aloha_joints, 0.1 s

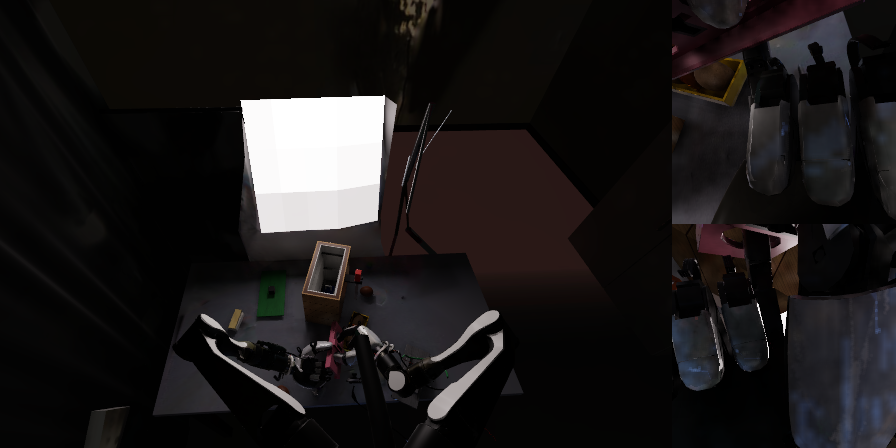R joints -52 -72 23 -120 -74 117, 256 53 140, 4 97 -26, -96 11 26, 41, tips 17 103 75, 18 37 80, 19 75 9, 38 72 0, 53 70 -9. L joints 67 -59 53 -114 41 34, 235 63 144, 53 -80 29, -29 -49 -83, 62, tips 26 -118 71, 27 -30 75, 21 -77 4, 37 -74 -6, 52 -73 -17. Camera -126 69 1165, 67 -1 -74, 0 -100 1
[1.164, -1.022, 0.926, -1.988, 0.716, 0.595, 0.66, 0.026, -0.118, 0.071, 0.027, -0.030, 0.075, 0.021, -0.077, 0.004, 0.037, -0.074, -0.006, 0.052, -0.073, -0.017, -0.900, -1.253, 0.405, -2.101, -1.298, 2.049, 0.43, 0.017, 0.103, 0.075, 0.018, 0.037, 0.080, 0.019, 0.075, 0.009, 0.038, 0.072, 0.000, 0.053, 0.070, -0.009]

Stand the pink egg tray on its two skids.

[1.172, -1.021, 0.926, -1.992, 0.720, 0.601, 0.93, 0.025, -0.122, 0.071, 0.026, -0.026, 0.075, 0.021, -0.077, 0.004, 0.037, -0.074, -0.006, 0.052, -0.073, -0.017, -0.894, -1.240, 0.400, -2.091, -1.293, 2.040, 0.00, 0.017, 0.103, 0.075, 0.018, 0.036, 0.080, 0.019, 0.075, 0.009, 0.038, 0.072, 0.000, 0.053, 0.070, -0.009]
